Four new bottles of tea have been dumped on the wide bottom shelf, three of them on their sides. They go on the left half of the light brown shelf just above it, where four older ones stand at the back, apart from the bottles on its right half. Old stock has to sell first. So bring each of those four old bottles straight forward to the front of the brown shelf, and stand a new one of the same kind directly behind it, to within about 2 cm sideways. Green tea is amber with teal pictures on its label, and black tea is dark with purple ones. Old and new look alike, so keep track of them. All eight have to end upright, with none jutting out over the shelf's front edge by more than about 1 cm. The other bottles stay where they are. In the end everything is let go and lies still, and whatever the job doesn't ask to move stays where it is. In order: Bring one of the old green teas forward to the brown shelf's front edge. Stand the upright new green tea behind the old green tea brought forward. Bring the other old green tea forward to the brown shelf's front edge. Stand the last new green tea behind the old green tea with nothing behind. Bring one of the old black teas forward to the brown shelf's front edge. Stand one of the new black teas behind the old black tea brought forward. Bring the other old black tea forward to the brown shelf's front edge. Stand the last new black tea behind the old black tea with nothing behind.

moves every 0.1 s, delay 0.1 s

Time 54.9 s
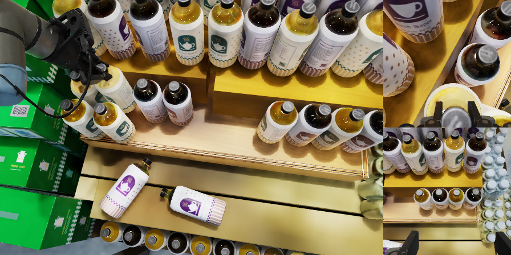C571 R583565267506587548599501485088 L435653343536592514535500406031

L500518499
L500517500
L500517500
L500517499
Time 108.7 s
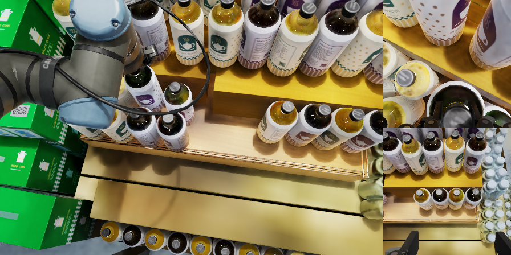C571 R583565267506587548599501485088 L456645339488594532594500535032

L500519500
L500519500
L500516500
L500515499
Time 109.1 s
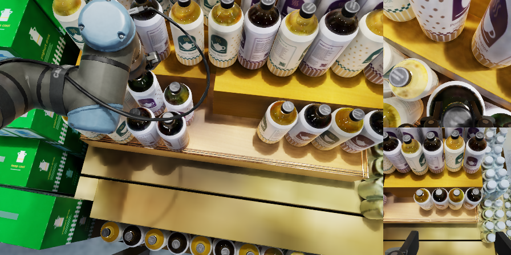C571 R583565267506587548599501485088 L456651339488594532594500535032

L500516500
L500519499
L500518499
L500518499
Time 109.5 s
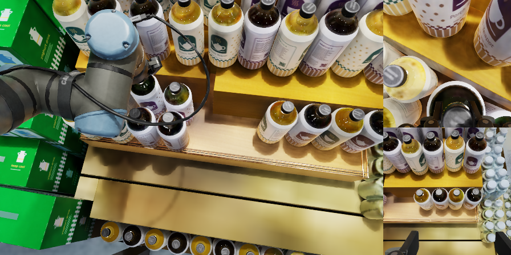C571 R583565267506587548599501485088 L456657339488594532594500535032

L500518500
L500516500
L500512499
L500508499
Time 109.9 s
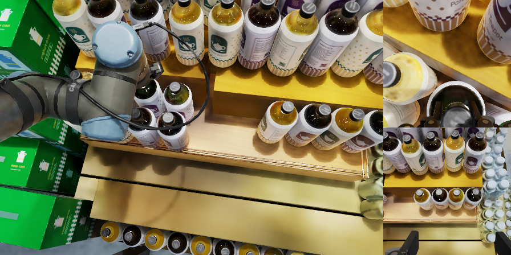C571 R583565267506587548599501485088 L456662339488594532594500535032

L500506499
L500504499
L500502499499500500526
L501501499499500500526
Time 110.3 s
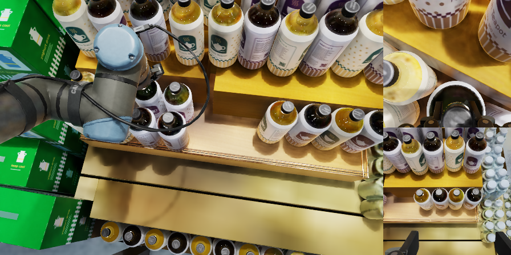C571 R583565267506587548599501485088 L456663339488594532594500535032

L501495497499500500526
L502489495500500500520
L502484494500500500508
L503485494
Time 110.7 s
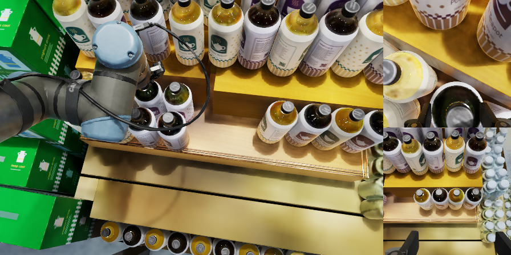C571 R583565267506587548599501485088 L457660338488594532594500535058

L502486494
L502485494
L502484494
L502485494
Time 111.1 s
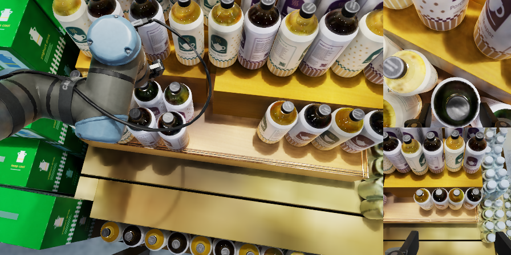C571 R583565267506587548599501485088 L457654336488594531594500535058

L502491496
L501496498
hold
hold
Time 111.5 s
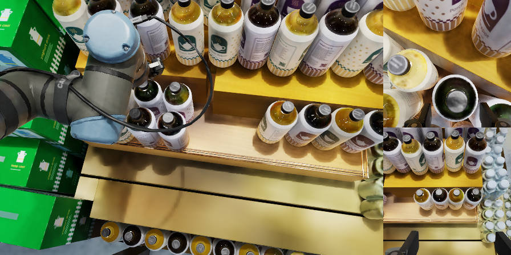C571 R583565267506587548599501485088 L458652335488594531594500535058

hold
L498494498500501500500
L494477490500505500500
L489455478500510500500
L484438465500515499500
L482431455501518499500
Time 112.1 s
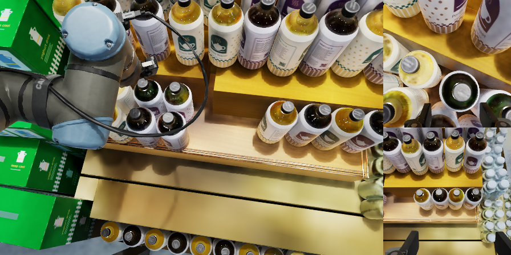C571 R583565267506587548599501485088 L454638329492594532597500525058

L481432446502520500500
L484439442502520501500
L486451445502518501500
L490465455502514500500
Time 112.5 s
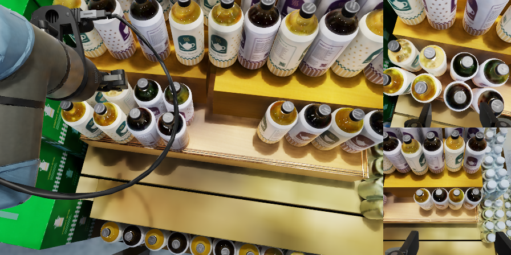C571 R583565267506587548599501485088 L448615309500593536600500500058

L494480470502509500500
L498493486501504500500
L500500496
L500502499
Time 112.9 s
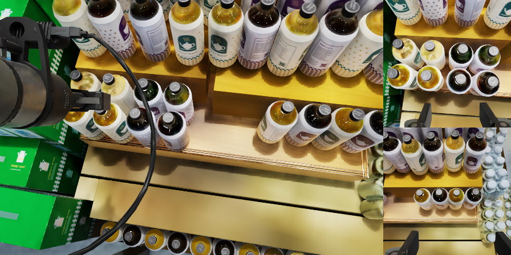C571 R583565267506587548599501485088 L446609302503593538600500493058

hold
hold
hold
hold
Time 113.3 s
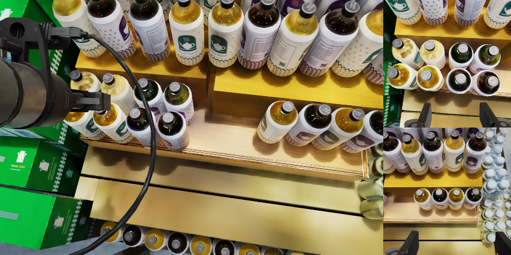C571 R583565267506587548599501485088 L446610302503593538600500493058

hold
hold
hold
hold
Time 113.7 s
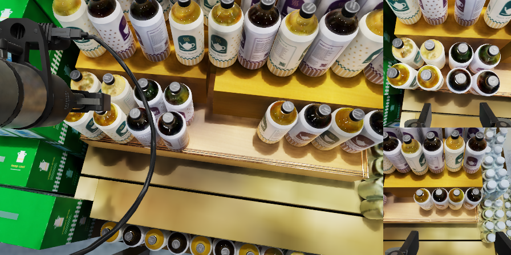C571 R583565267506587548599501485088 L446610302503593538600500493058

hold
hold
hold
hold
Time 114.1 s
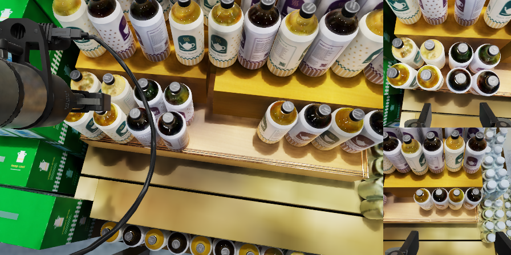C571 R583565267506587548599501485088 L446610302503593538600500493058

done
